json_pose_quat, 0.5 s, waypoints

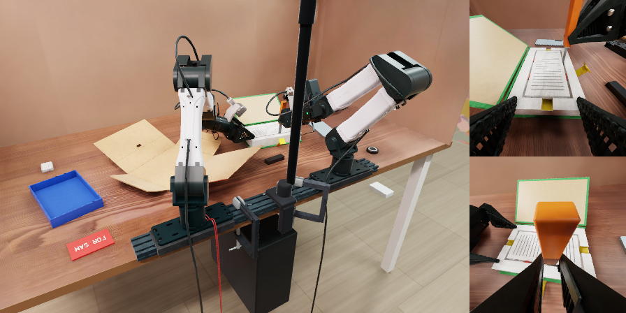R 290 -231 94, 87 0 -50, -3 -100 -6, 19. L 356 -115 49, -13 -91 -39, -99 14 0, 88. Camera -592 453 565, 76 -42 -49, -48 -88 0
{"right": {"position": [0.290, -0.231, 0.094], "rotation": [0.017, -0.864, 0.025, -0.502], "gripper": 0.019}, "left": {"position": [0.356, -0.115, 0.049], "rotation": [0.416, 0.546, -0.630, 0.363], "gripper": 0.088}}

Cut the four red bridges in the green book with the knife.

{"right": {"position": [0.297, -0.178, 0.106], "rotation": [0.076, -0.861, 0.012, -0.503], "gripper": 0.000}, "left": {"position": [0.351, -0.109, 0.019], "rotation": [0.403, 0.587, -0.621, 0.328]}}
